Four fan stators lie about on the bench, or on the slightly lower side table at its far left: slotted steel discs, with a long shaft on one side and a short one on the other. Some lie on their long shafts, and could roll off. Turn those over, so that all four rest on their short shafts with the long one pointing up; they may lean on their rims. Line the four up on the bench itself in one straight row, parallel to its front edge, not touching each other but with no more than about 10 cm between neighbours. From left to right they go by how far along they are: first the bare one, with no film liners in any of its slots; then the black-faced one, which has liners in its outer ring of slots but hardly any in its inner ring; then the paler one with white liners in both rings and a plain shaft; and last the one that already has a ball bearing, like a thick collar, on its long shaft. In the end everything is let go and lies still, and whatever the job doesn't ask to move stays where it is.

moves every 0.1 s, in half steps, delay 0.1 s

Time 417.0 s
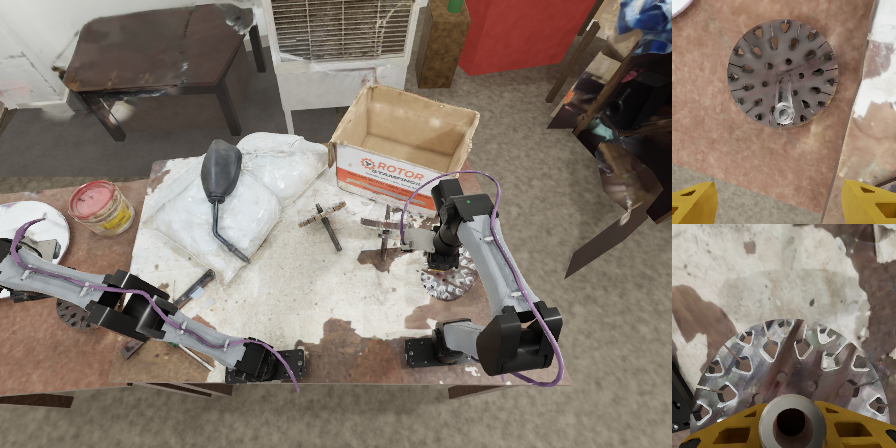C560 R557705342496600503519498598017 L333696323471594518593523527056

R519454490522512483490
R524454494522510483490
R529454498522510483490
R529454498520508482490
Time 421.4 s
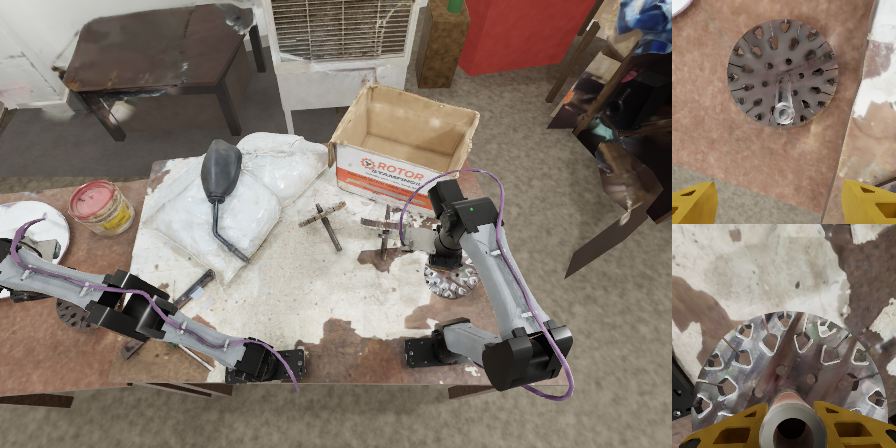C560 R558698342502599512523488597017 L333696323471594518593523527056

R410514537489496554490
R422520506490498563490
R436518472493500571490
R456518453503500572490
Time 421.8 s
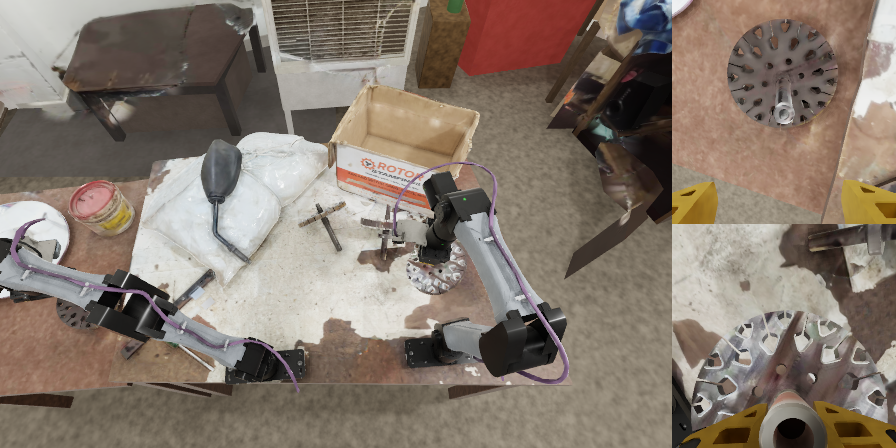C560 R550700346486599509524495597017 L333696323471594518593523527056

R469518436508498572490
R463530447512494572490
R448538469518488574490
R431542494518482568490
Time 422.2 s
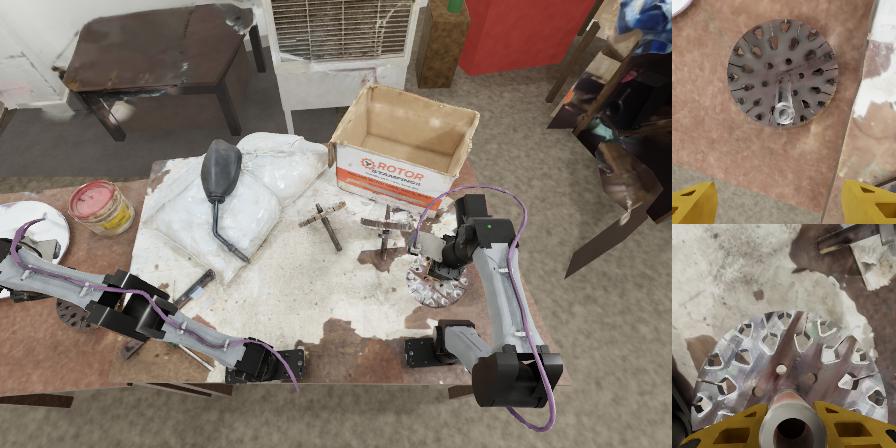C560 R555706336470594515534496594017 L333696323471594518593523527056

R425534515521482560490
R426520529522482554490
R432514531523486550490
R436512515514488546490
